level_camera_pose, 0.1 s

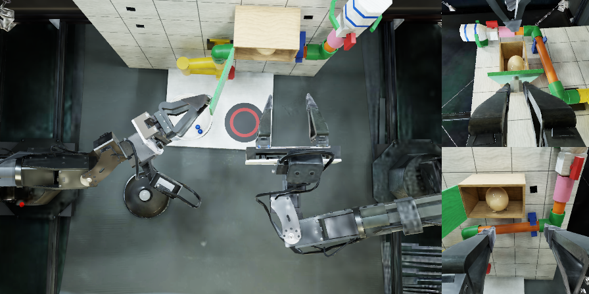R 108 607 133, -1 3 100, 100 0 1, 55. L -37 604 132, 87 1 49, -1 100 0, 14. Camera 949, -1 100 9, 100 1 0
R527652283499503600600500501055 L491651283587501549499600500014

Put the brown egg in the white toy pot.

R523651286501502600600500499056 L489651285586500551500600499007
